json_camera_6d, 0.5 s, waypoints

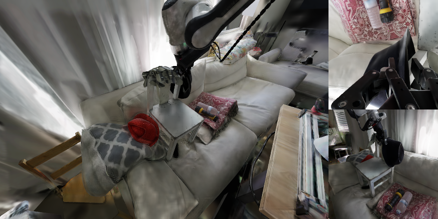R 133 -209 652, 33 43 84, -77 64 -2, 27. Camera 757, -6 -73 -68
{"arm": {"position": [0.133, -0.209, 0.652], "rotation": [0.542, 0.639, -0.546, -0.772, 0.635, -0.022], "gripper": 0.027}}

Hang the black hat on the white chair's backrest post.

{"arm": {"position": [0.134, -0.208, 0.652], "rotation": [0.539, 0.635, -0.553, -0.773, 0.634, -0.025], "gripper": 0.041}}
